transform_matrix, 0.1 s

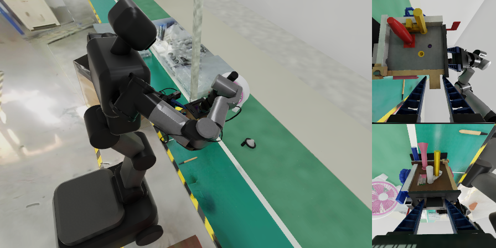R 361 -115 233, -4 50 -87, -100 -9 0, 53. L 281 -40 187, 58 -82 0, 0 0 100, 40. Camera -130 -892 1081, 31 62 -73, 90 -43 1
right matrix: 0.074 -0.996 -0.045 0.361 -0.862 -0.087 0.500 -0.115 -0.502 0.001 -0.865 0.233; gripper: 0.053
left matrix: 0.817 -0.003 0.576 0.281 0.576 0.000 -0.817 -0.040 0.003 1.000 0.002 0.187; gripper: 0.040

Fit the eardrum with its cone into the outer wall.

right matrix: 0.075 -0.996 -0.045 0.361 -0.862 -0.087 0.500 -0.115 -0.502 0.002 -0.865 0.233; gripper: 0.056
left matrix: 0.817 -0.002 0.577 0.281 0.577 0.001 -0.817 -0.039 0.001 1.000 0.002 0.187; gripper: 0.043
